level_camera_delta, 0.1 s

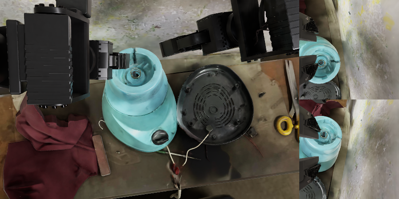R 56 477 287, -45 84 31, 86 32 38, 36. L -88 471 255, 5 88 47, 100 -3 -5, 28. Camera 806, 0 94 35, 100 0 0

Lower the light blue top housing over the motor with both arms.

done
